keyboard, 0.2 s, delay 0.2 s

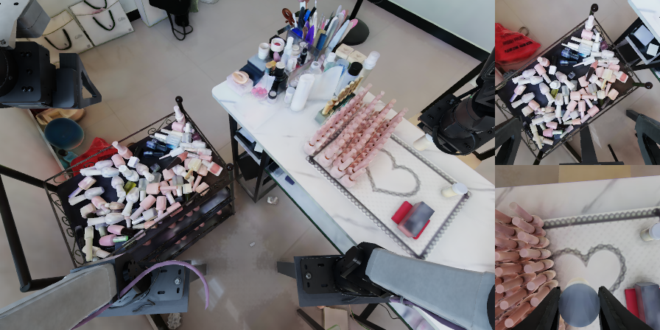R 428 374 248, 42 86 29, 57 0 -82, 29. L -275 249 223, 0 90 44, 100 -1 3, 90. Camera 665, 3 91 41, 100 -3 0

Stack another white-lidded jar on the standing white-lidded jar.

R> d26 r1 s13 e1 x29
